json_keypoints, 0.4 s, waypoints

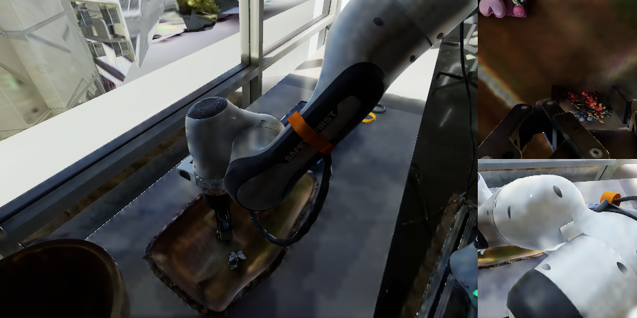R 503 340 22, 0 0 -100, -83 56 0, 57. Camera 203 568 574, 54 -53 -66, -72 -69 -4
{"arm": {"points": [503.3, 340.8, 142.0, 534.8, 319.0, 22.0, 471.3, 362.0, 22.0]}}

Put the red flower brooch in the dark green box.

{"arm": {"points": [504.1, 341.2, 143.3, 534.1, 320.7, 23.4, 474.4, 361.3, 23.3]}}
